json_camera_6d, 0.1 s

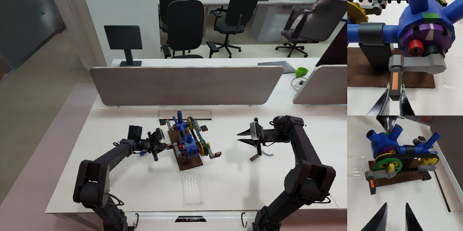R 313 104 789, -86 13 49, 9 -91 40, 21. L -32 163 871, 84 14 53, 29 70 -65, 11. Camera 890, 0 -67 -74
{"right": {"position": [0.313, 0.104, 0.789], "rotation": [-0.495, -0.394, -0.775, 0.094, -0.911, 0.402], "gripper": 0.021}, "left": {"position": [-0.032, 0.163, 0.871], "rotation": [0.461, -0.700, -0.546, 0.290, 0.700, -0.652], "gripper": 0.011}}

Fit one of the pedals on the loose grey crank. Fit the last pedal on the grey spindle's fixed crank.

{"right": {"position": [0.314, 0.106, 0.791], "rotation": [-0.503, -0.396, -0.768, 0.095, -0.909, 0.407], "gripper": 0.022}, "left": {"position": [-0.032, 0.163, 0.871], "rotation": [0.461, -0.700, -0.546, 0.290, 0.700, -0.652], "gripper": 0.000}}
